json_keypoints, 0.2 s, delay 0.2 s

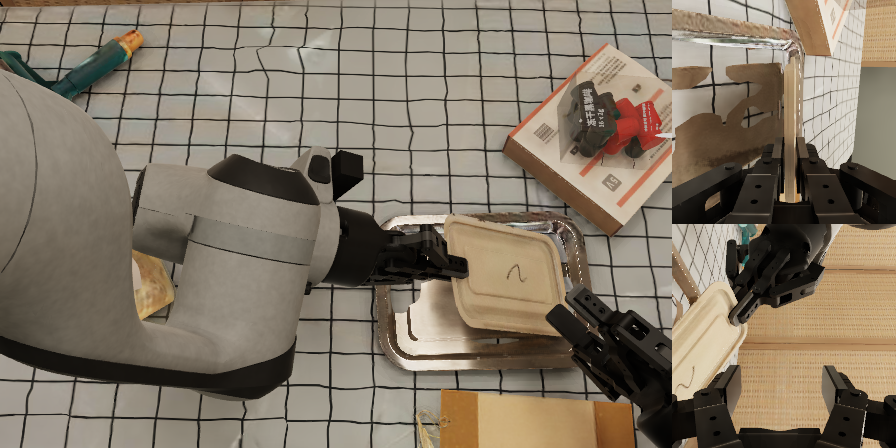R 369 -187 143, 74 68 -1, 1 0 100, 55. L 430 -79 93, 1 -87 -50, 2 -50 87, 7. Camera 184 37 786, 39 0 -92, 1 -100 0
{"right": {"points": [280.3, -268.3, 143.7, 368.6, -187.2, 105.8, 369.1, -187.3, 180.5]}, "left": {"points": [428.6, 24.8, 152.3, 430.2, -86.0, 104.3, 429.7, -72.6, 80.9]}}

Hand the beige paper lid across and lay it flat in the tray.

{"right": {"points": [280.3, -268.1, 143.7, 368.5, -187.1, 105.8, 369.1, -187.1, 180.3]}, "left": {"points": [429.0, 25.2, 149.8, 430.7, -84.6, 100.2, 430.3, -73.2, 80.1]}}
